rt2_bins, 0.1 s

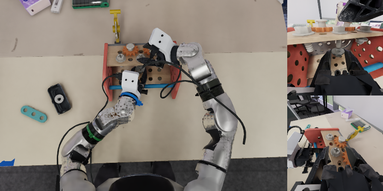R 417 -16 183, 29 81 -51, 93 -36 -3, 44. L 388 -6 112, 91 -28 -31, -26 -96 11, 32. Camera 103 -6 847, 26 -1 -97, -2 -100 1

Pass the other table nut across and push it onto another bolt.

0 128 128 127 129 128 128 112 129 128 128 128 128 128 255
